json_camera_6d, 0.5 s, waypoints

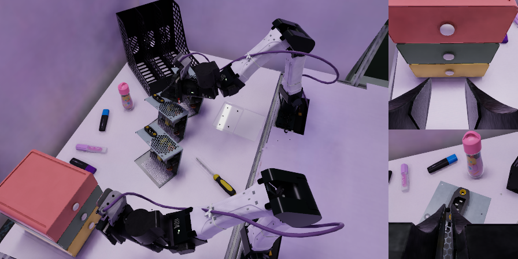R -110 -131 1044, -93 -17 32, 35 -57 74, 5. L -237 229 757, -89 -21 39, 42 -73 55, 38. Camera 942, 0 -60 -80
{"right": {"position": [-0.110, -0.131, 1.044], "rotation": [-0.053, -0.806, -0.590, 0.355, -0.567, 0.743], "gripper": 0.005}, "left": {"position": [-0.237, 0.229, 0.757], "rotation": [-0.169, -0.652, -0.739, 0.416, -0.727, 0.547], "gripper": 0.038}}

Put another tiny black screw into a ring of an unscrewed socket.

{"right": {"position": [-0.108, -0.130, 1.047], "rotation": [-0.063, -0.805, -0.590, 0.358, -0.571, 0.739], "gripper": 0.000}, "left": {"position": [-0.237, 0.229, 0.757], "rotation": [-0.167, -0.653, -0.739, 0.417, -0.726, 0.547], "gripper": 0.038}}
